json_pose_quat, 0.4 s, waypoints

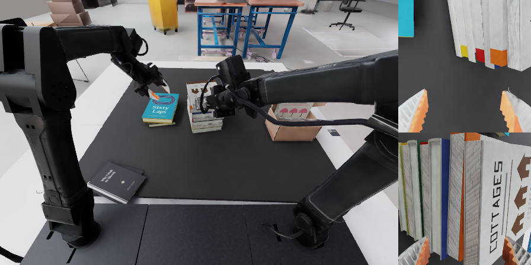R 383 -64 182, 71 29 -64, 64 13 76, 48. L 428 129 197, 21 -54 -81, 0 -83 56, 48. Camera -132 -9 539, 72 0 -70, 0 -100 0
{"right": {"position": [0.383, -0.064, 0.182], "rotation": [0.214, 0.552, 0.719, 0.364], "gripper": 0.048}, "left": {"position": [0.428, 0.129, 0.197], "rotation": [0.288, 0.951, 0.033, 0.102], "gripper": 0.048}}

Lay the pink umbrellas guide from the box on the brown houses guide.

{"right": {"position": [0.381, -0.081, 0.228], "rotation": [0.179, 0.651, 0.646, 0.357]}, "left": {"rotation": [0.288, 0.952, 0.033, 0.102], "gripper": 0.047}}
